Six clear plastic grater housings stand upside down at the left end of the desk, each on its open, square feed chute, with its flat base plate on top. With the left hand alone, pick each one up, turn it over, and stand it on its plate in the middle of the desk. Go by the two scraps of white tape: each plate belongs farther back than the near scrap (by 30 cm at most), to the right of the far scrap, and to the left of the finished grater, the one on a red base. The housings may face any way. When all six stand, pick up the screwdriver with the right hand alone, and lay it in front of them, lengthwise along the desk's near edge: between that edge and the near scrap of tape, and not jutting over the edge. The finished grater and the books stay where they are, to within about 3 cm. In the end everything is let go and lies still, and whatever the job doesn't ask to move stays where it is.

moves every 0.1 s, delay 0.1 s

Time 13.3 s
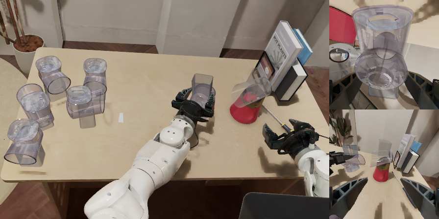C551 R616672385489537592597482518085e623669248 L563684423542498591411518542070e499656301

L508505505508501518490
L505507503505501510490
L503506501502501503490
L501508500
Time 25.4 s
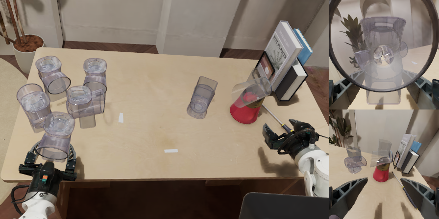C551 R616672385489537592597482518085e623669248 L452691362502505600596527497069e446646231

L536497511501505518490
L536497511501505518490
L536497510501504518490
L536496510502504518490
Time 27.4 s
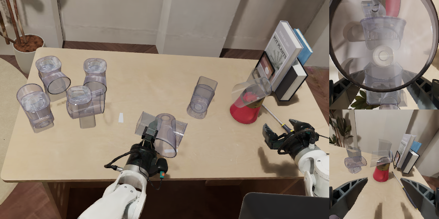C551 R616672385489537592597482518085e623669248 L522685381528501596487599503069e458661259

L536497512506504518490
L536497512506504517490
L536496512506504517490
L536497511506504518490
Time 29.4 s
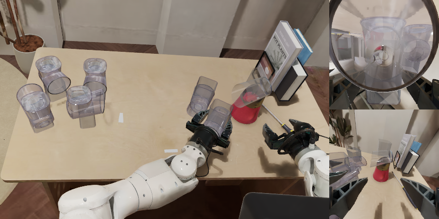C551 R616672385489537592597482518085e623669248 L576684396553496585415502553069e483657297

L504505501502500503490
L503506500
L502508500
L502509499
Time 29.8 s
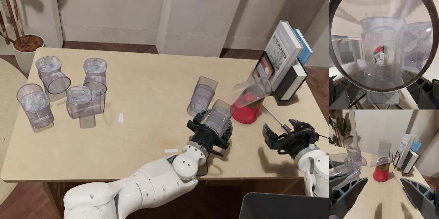C551 R616672385489537592597482518085e623669248 L576686397553496585415499553069e485657298

L502508500
L503507499
L502504499
L502501498
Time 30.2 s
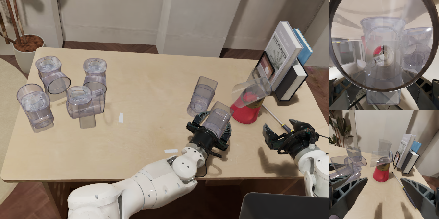C551 R616672385489537592597482518085e623669248 L576689397553496585415499553069e487657298

L502500499
L502500499
L502500499
L502500499
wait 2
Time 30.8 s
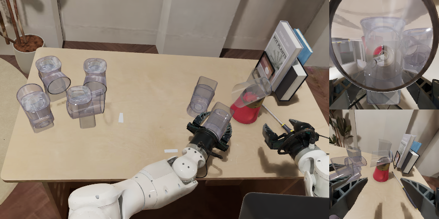C551 R616672385489537592597482518085e623669248 L577689397553496585415499553069e487657298

hold
L500500500500500500515
L500500500500500500515
L500500500500500500513
hold
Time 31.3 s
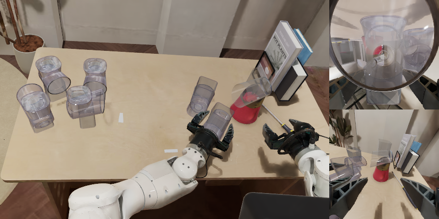C551 R616672385489537592597482518085e623669248 L577689397553496585415499553082e486657298

hold
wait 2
L494496489
L487491479
L483482472
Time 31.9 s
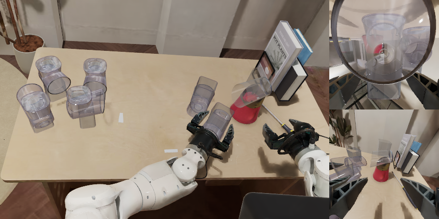C551 R616672385489537592597482518085e623669248 L575687393553496585415499553082e482657296

L482473470
L480478478495499493500
L477489488491497487500
L474496494490496485500
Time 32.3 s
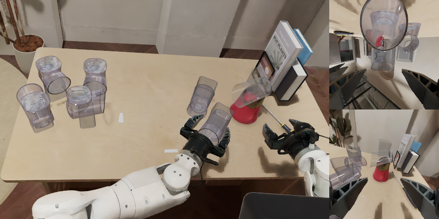C551 R616672385489537592597482518085e623669248 L567679385551497586415510551082e469656291

L473498496491496485500
L472500498491495485500
L473501498491495485500
L473501498491495484500
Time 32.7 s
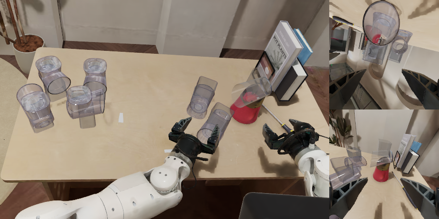C551 R616672385489537592597482518085e623669248 L556679384546499589417535543082e464656286

L472502499491495484500
L472502499492495484500
L472502499492494484500
L473502499492494484500
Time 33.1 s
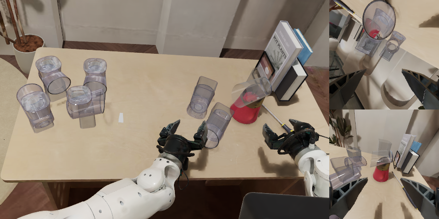C551 R616672385489537592597482518085e623669248 L546680384539502592425559531082e459656280

L473502499492495484500
L472503499493495484500
L472503500493494484500
L473504500493494484500
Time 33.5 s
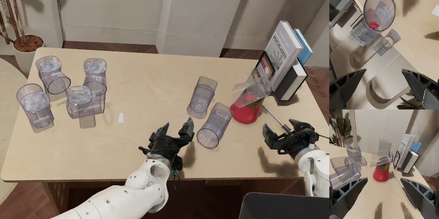C551 R616672385489537592597482518085e623669248 L535681384533504594440578518082e456656274

L473502499494494484500
L472504499494493483500
L472504499494493483500
L472504499495494483500
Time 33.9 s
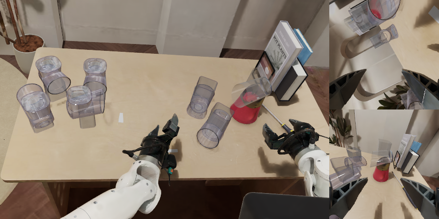C551 R616672385489537592597482518085e623669248 L525683384526506596460591505082e455657269

L473504500495494483500
L473506500495494484500
L473505499495494483500
L473506499495493483500
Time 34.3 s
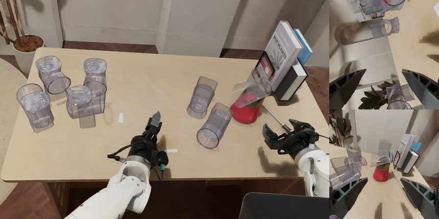C551 R616672385489537592597482518085e623669248 L514685385520508598483598495082e454658263

L473505499496493483500
L474505499497494483500
L474506499497493483500
L473508499496493482500
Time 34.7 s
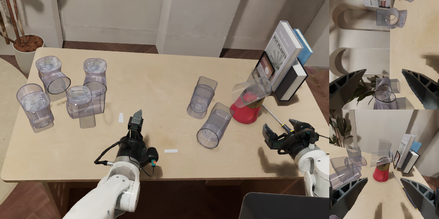C551 R616672385489537592597482518085e623669248 L504687385513510599509599489082e454659258

L474508499497493482500
L473508500497493483500
L474509499497493483500
L473508499498492482500e511507487
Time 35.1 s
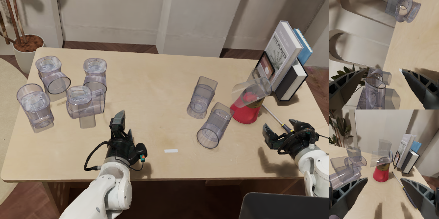C551 R616672385489537592597482518085e623669248 L494690385506513599535593486082e457660253

L473509499499492482500e512507488
L473510499499492482500
L473511499499492483500
L475511498499492483500
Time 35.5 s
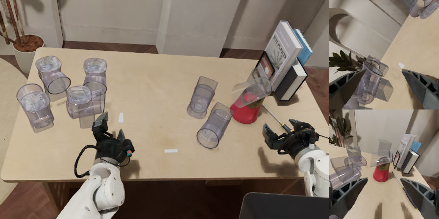C551 R616672385489537592597482518085e623669248 L484693385499514599559580489082e460663249

L475512498499492482500
L477511499500492482500
L480510499500492482500
L485509498500492482500
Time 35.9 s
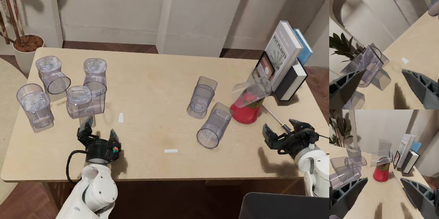C551 R616672385489537592597482518085e623669248 L476697385492517598578562495082e465665247

L487507499501492483500
L490507499501492483500
L491506499501492482500
L492505499502492482500
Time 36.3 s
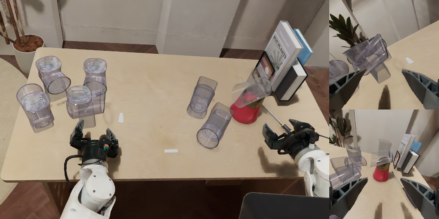C551 R616672385489537592597482518085e623669248 L472700385486519597591540505082e470668246

L492505499502491482500
L495504499501495489500
L495503500501495491500
L493504500502494488500
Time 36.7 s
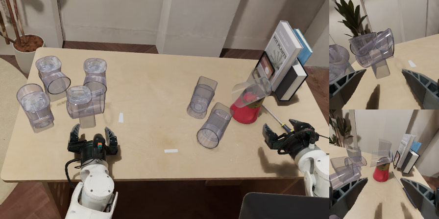C551 R616672385489537592597482518085e623669248 L469702384481521596596522514082e476670246

L495503500502495489500
L494503500502494489500
L494503500503493487500
L495503500503494489500
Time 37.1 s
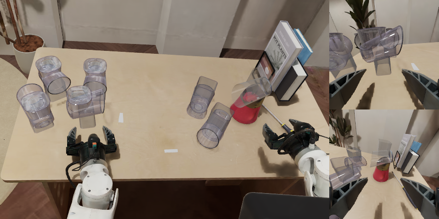C551 R616672385489537592597482518085e623669248 L468703384477522595597505523082e480671246

L497501500501497495500
hold
hold
hold
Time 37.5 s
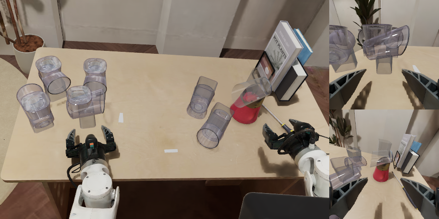C551 R616672385489537592597482518085e623669248 L467704384475523594597500525082e482672248

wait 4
L496501513
L492502526
L491502533
L491502533
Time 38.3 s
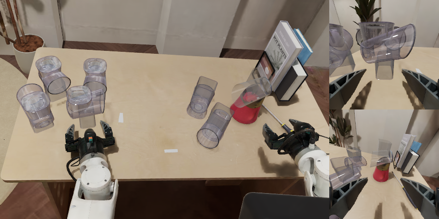C551 R616672385489537592597482518085e623669248 L464705392475523594597500526082e482672254

L493502528
L494501522
L497501512500501500460
L499500504500501500460
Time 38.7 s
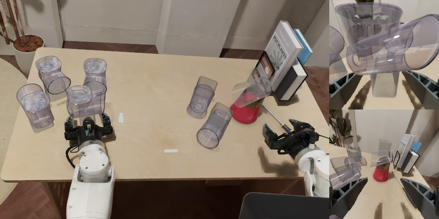C551 R616672385489537592597482518085e623669248 L462705401475523594597500526070e482671263

L500501500500500501460
L500501500500500501460
L500500500500500500460
L512490501499503508490
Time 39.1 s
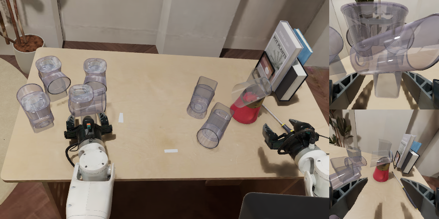C551 R616672385489537592597482518085e623669248 L462705401475523594597500526070e481671263

L523480501498506516490
L535469501498508518490
L539464500498507518490
L543460501498507519490
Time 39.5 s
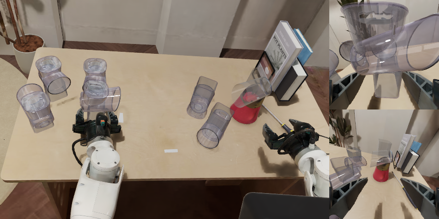C551 R616672385489537592597482518085e623669248 L473695401478521595595524517070e480671262

L543460501498507519490
L526474501500504510490
L510488502501502503490
hold
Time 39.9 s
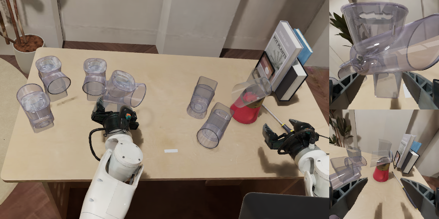C551 R616672385489537592597482518085e623669248 L484686401480519596591539511070e478670262

hold
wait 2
L500499500496504521490
L500499500490508543490
L501500500488510551490
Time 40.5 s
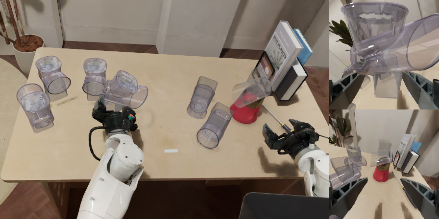C551 R616672385489537592597482518085e623669248 L484685401480519596575566503070e472667265

L501499501488510551490
L501500501488510551490
L501499501488511551490
L501499501488511551490
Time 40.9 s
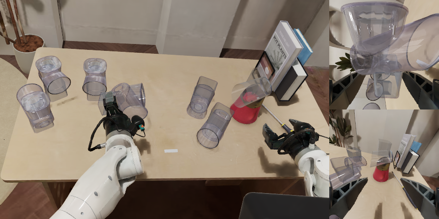C551 R616672385489537592597482518085e623669248 L484686401480519596509598483070e458657273

L500498501488510551490
L510493507494510537490e490480521
L520488513500510522490e502495513
L525491514501508515490
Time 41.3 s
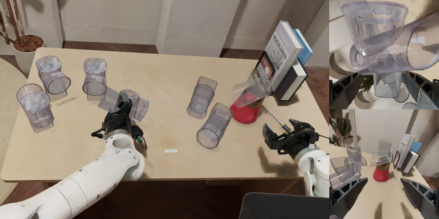C551 R616672385489537592597482518085e623669248 L488683403484516597454586478070e451648283

L525492515501508516490
L526493517502509516490
L525493517502508516490
L525495517502508516490e513504512
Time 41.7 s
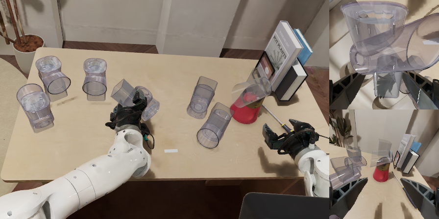C551 R616672385489537592597482518085e623669248 L498681409492510599433574487070e455647289

L526495517503508516490e514505511
L523497516503506515490
L524496517504507515490
L525496517504507515490
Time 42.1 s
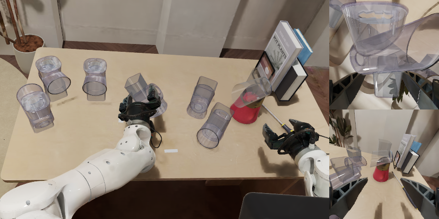C551 R616672385489537592597482518085e623669248 L509679415502504600418557499070e460647294

L524497517504507516490
L525498517505507516490
L525498518505506515490
L526499517505506515490
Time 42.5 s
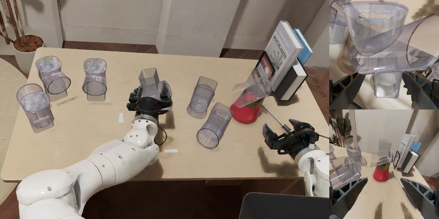C551 R616672385489537592597482518085e623669248 L519678421511499599408537511070e467646300

L526498517506506515490
L515500511504503509490
L513501509503502508490
L514501509504503509490
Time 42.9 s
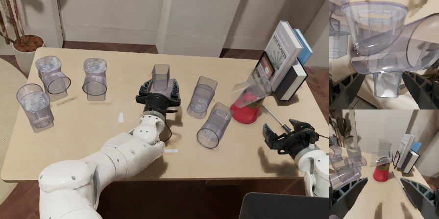C551 R616672385489537592597482518085e623669248 L526678426518494598404520518070e474646305

L516500510504504509490
L509500507502502505490
L507501505502501504490
L508503504503501505490
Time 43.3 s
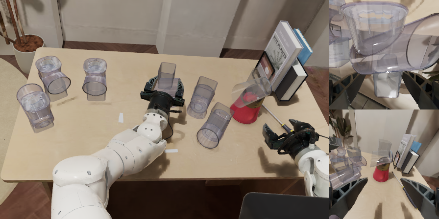C551 R616672385489537592597482518085e623669248 L531678429522492597403511523070e480645308

L508503504503502505490
L507503504502502504490
L506502504502501504490
L507502503502501504490
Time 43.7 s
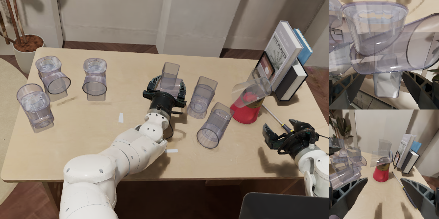C551 R616672385489537592597482518085e623669248 L534680430525490596403503525070e484646309

L507502503502501503490
L503501502
hold
hold
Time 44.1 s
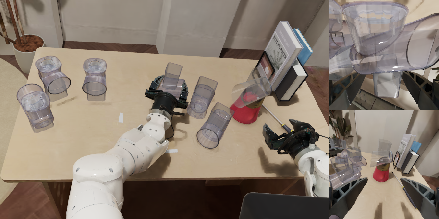C551 R616672385489537592597482518085e623669248 L536680430526490596403501526070e488646309

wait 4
L501504500
L501508500
L500508500
L498508500500500500490
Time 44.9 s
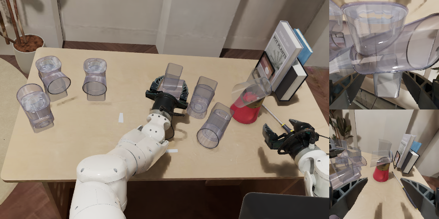C551 R616672385489537592597482518085e623669248 L536682431526489596404500527070e490646309

L498508500501500499490
L498509499
L499509499
L498508500
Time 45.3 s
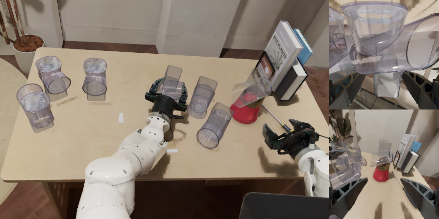C551 R616672385489537592597482518085e623669248 L536684431527488596404500527070e494647309

L499506500
L498504500e508502499
L499502500
L498502500
